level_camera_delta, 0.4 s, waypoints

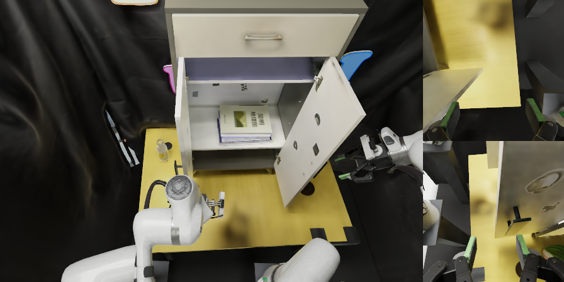R 499 840 430, -67 74 5, 2 -5 100, 60. L -33 952 310, 10 98 16, -4 16 -99, 91. Camera 1443, 2 84 54, 100 -3 0

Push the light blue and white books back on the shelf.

R493498433508506493503 L545534537518493511500
